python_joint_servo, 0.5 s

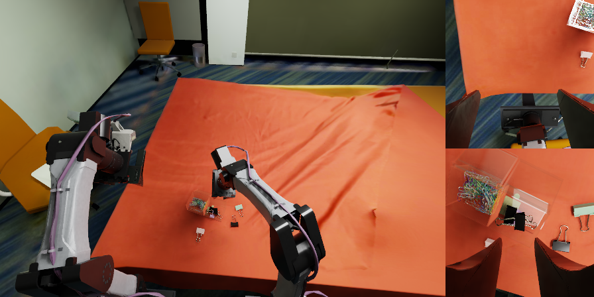R joints 30 102 85 -47 -1 26, 341 -7 123, 37 24 -90, 12 -97 -20, 36. L joints 12 85 110 -88 6 10, 270 276 299, 46 -1 -89, 0 -100 1, 87. Camera -80 -40 823, 70 4 -72, 6 -100 1
right.servo_j([0.530, 1.788, 1.486, -0.814, -0.017, 0.452])
right.gripper.move(0.036)
left.servo_j([0.211, 1.483, 1.912, -1.533, 0.100, 0.180])
left.gripper.move(0.087)

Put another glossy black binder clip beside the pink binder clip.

right.servo_j([0.552, 1.823, 1.424, -0.738, 0.023, 0.523])
right.gripper.move(0.037)
